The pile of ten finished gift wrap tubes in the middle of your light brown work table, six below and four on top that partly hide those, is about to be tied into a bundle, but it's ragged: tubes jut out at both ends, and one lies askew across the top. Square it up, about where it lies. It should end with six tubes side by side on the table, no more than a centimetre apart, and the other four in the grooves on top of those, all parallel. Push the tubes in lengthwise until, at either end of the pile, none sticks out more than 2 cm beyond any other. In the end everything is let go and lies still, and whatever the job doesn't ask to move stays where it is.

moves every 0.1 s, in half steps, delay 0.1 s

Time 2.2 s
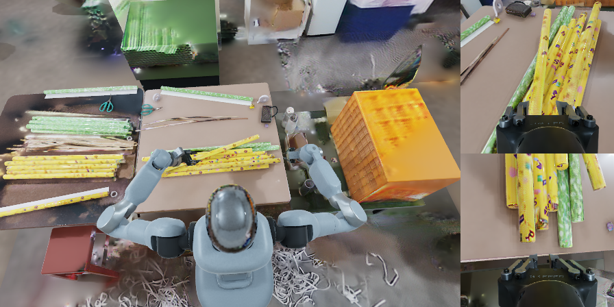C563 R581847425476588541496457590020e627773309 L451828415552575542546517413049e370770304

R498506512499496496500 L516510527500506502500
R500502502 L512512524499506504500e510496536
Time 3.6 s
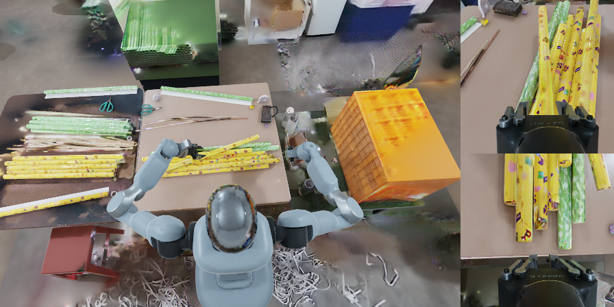C563 R580848427477589540492458590020e626774312 L458833424553578535536517408049e376770319

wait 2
R496516497 L504514503
R495532493 L508528503
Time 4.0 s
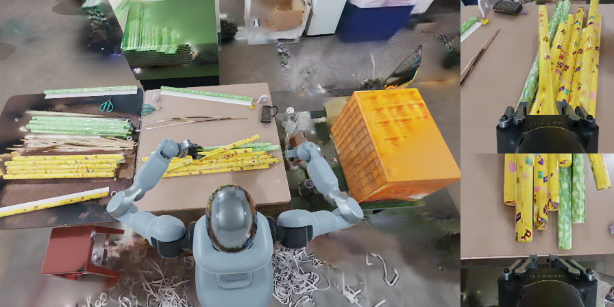C563 R580848427477589540492458590020e626774312 L458833425553577535536517408049e376770319

R492538490 L514546502
R493534491 L514556502
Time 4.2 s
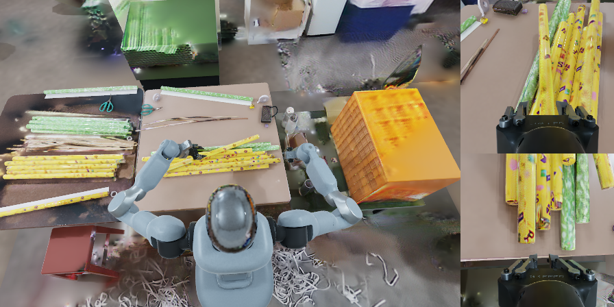C563 R580852426477589540492458590020e625775312 L459836425553577535536517408049e377772319

R495518495 L510540500500502500500
R496506497 L502522498
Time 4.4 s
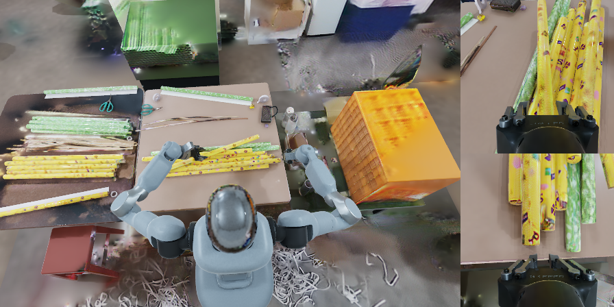C563 R579854426477589540492458590020e624776312 L461841425553577535536517408049e379774320

L500508502500500502466
L502504500500500502466
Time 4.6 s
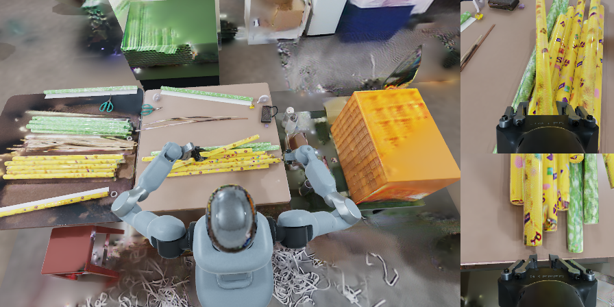C563 R579855425477589539492458590020e624777312 L461842425553577535535517408043e379774320

L502500500500500500477
L500498500500500500487
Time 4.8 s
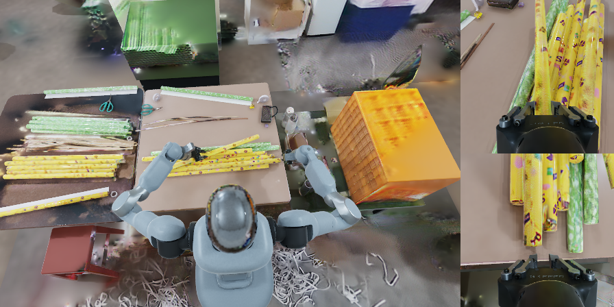C563 R579855425477589539492458590020e624777312 L461843425553578535535517408028e380774320

L500496500500500500488
L500496500500500500488e493488503
R492500501 L500494500e493486505
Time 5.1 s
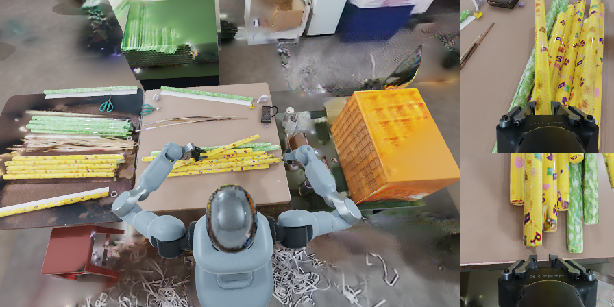C563 R579855425477589539492458590020e624777312 L461843425553578535536517408027e379774320

R484500499 L500492500
R464500496 L509482497500506500490
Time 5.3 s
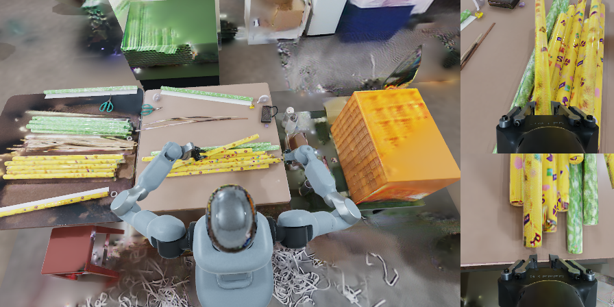C563 R578855426477589540492458590020e624777312 L460842426552578535536517408027e379772321

R448500493 L515474494500510500490
R437500491 L524482492502522500490
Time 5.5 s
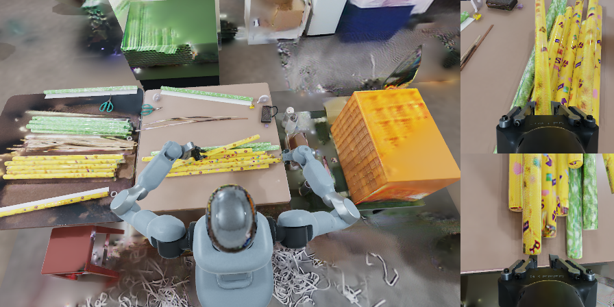C563 R575855425478589540492457590020e623778312 L461840425553578533533517407027e379772321

R436500493 L531496483500536500490
R440500494 L524514488500532500490
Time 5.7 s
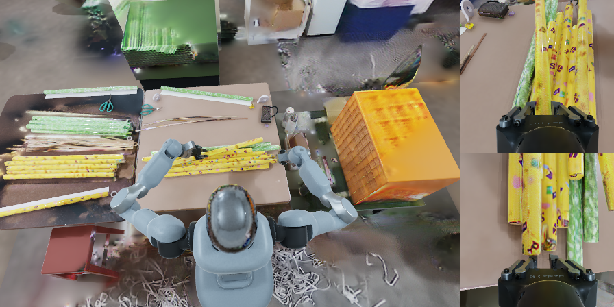C563 R569855425478589540492458590020e621780313 L465839424557577528523518404027e379771324

R448500493 L515520496500522500490
R463500494 L509522493498514502490
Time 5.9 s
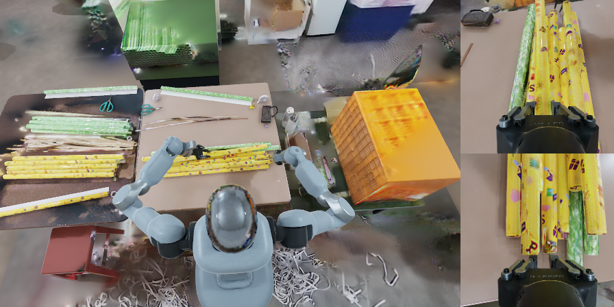C563 R563855424478589540492457590020e620782314 L467840423560577522513518402027e381770327

R476500496 L504520499
R489500496 L500522500
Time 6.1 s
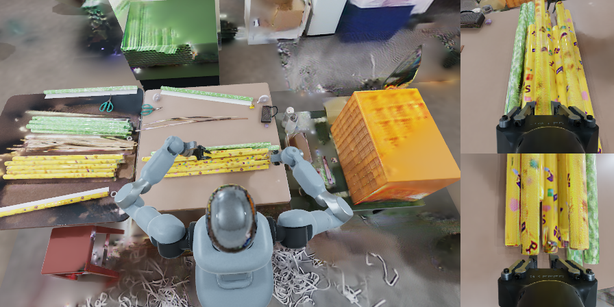C563 R560855424477589540492457590020e619783315 L468842422560578519509518402027e382771328

R492500497 L498526498
R494502497 L498522498
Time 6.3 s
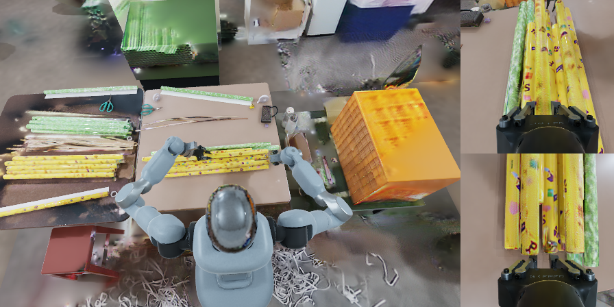C563 R559855424477589540492457590020e618783315 L468844422560578519508518402027e383771328

R494502497 L500518500
R496502497 L502510500
